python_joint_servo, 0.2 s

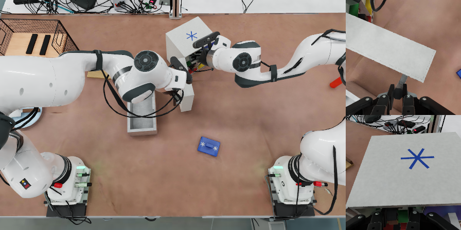R joints -36 71 83 -123 -125 129 75, 545 -79 182, 61 40 -68, 54 -84 -1, 34. L joints -48 4 -11 -132 5 153 -7, 319 21 207, 16 -24 -96, -82 -57 1, 18. Camera -90 27 1044, 34 0 -94, 0 -100 0
right.servo_j([-0.627, 1.247, 1.446, -2.143, -2.179, 2.259, 1.313])
right.gripper.move(0.034)
left.servo_j([-0.844, 0.076, -0.187, -2.304, 0.079, 2.670, -0.121])
left.gripper.move(0.018)

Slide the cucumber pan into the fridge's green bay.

right.servo_j([-0.622, 1.254, 1.449, -2.154, -2.172, 2.248, 1.311])
left.servo_j([-0.843, 0.074, -0.185, -2.305, 0.084, 2.671, -0.123])
left.gripper.move(0.000)
